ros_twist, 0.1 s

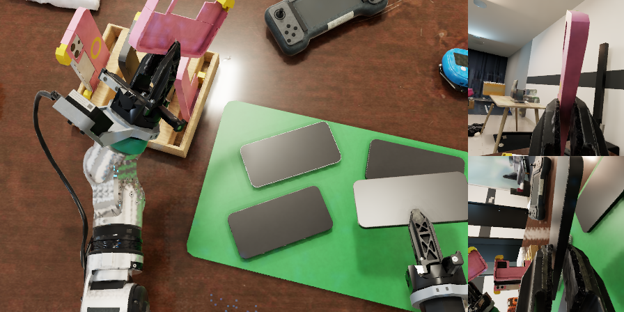R 283 -185 99, 94 25 -24, -18 -24 -96, 7. L 383 158 238, 71 -35 61, -47 -88 3, 11. Camera 120 25 705, 31 7 -95, 22 -98 0

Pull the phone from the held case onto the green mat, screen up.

right_twist: {linear: {x: -0.010, y: -0.022, z: -0.133}, angular: {x: 0.35, y: 0.64, z: -0.78}}
right_gripper: {position: 0.000}
left_twist: {linear: {x: 0.025, y: 0.279, z: -0.008}, angular: {x: 0.04, y: 0.06, z: 0.77}}
left_gripper: {position: 0.000}
